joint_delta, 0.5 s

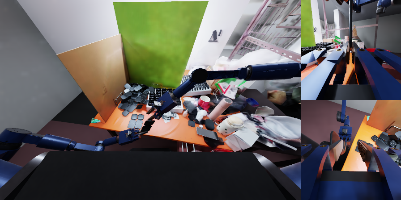R joints 3 45 -104 128 41 -46, 295 8 248, -14 66 -74, 98 20 0, 37. L joints 67 63 -85 -39 -61 9, 254 35 122, 19 -96 23, -98 -19 0, 3. Torso joints 18. Base. Camera 21 -1 682, 68 1 -73, 1 -100 0

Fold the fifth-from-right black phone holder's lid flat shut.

R489490453458474542501 L500500500500500502497 B500500500
